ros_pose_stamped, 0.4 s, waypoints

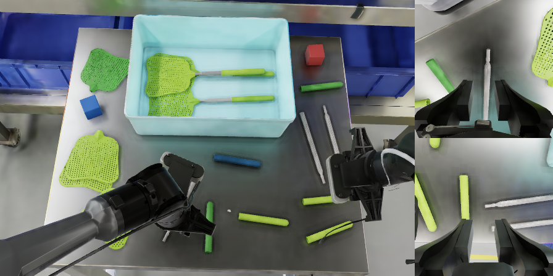R 291 -264 65, 17 20 -96, 97 12 20, 26. L 215 46 33, 9 -7 -99, 39 92 -3, 28. Camera 16 9 842, 41 -2 -91, 2 -100 3
right_pose: {position: {x: 0.2909, y: -0.2643, z: 0.0646}, orientation: {x: 0.648, y: 0.750, z: 0.134, w: 0.001}}
right_gripper: {position: 0.0256}
left_pose: {position: {x: 0.2153, y: 0.0458, z: 0.0328}, orientation: {x: 0.199, y: 0.978, z: -0.024, w: 0.052}}
left_gripper: {position: 0.0281}

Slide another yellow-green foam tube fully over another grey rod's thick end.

right_pose: {position: {x: 0.2713, y: -0.2594, z: 0.0469}, orientation: {x: 0.649, y: 0.752, z: 0.103, w: -0.055}}
right_gripper: {position: 0.0266}
left_pose: {position: {x: 0.2205, y: 0.0498, z: 0.0443}, orientation: {x: 0.210, y: 0.975, z: -0.018, w: 0.075}}
left_gripper: {position: 0.0272}
